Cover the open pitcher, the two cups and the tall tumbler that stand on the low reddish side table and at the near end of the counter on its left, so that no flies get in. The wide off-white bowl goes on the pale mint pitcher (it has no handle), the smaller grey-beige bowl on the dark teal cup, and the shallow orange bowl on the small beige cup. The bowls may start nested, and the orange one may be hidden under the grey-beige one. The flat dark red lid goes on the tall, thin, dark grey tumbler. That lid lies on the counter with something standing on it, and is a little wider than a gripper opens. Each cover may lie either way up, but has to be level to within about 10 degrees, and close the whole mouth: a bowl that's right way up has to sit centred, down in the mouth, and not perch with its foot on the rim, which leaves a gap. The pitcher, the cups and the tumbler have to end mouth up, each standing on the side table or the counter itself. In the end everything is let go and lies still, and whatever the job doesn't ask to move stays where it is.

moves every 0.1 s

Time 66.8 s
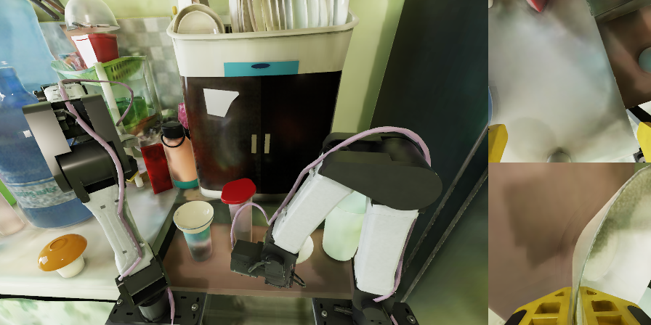C531 R524642349519576562526435571005 L407588382510597523591501459094

R500485502
R501492501
R500493501
R498493501
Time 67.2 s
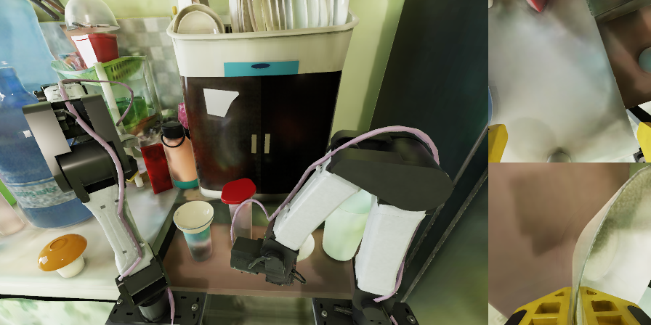C531 R525641349521576562525435572005 L407588382510597523591501459094

R497493502
R496493502
R496494502
R498497501
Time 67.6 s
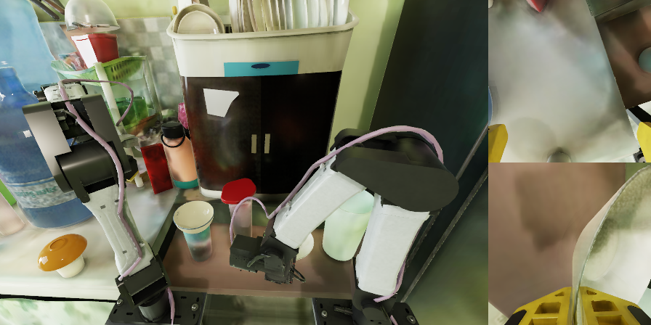C531 R524640349520576562525435572005 L407588382510597523591501459094

hold
hold
hold
R508488498500502497495
R515476495499504493495
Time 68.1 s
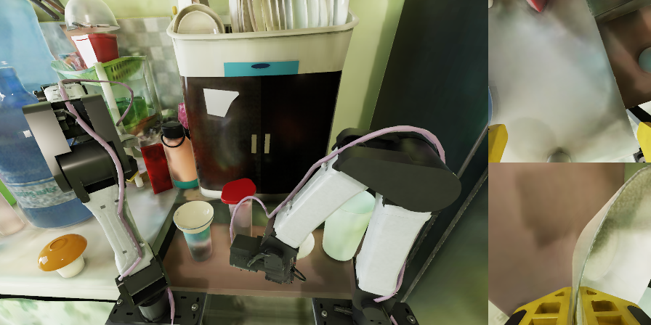C531 R525639349521576562525435572005 L407588382510597523591501459094

R519450492499507491495
R522430491499510490495
R521419490500510492495
R522416490500510493495
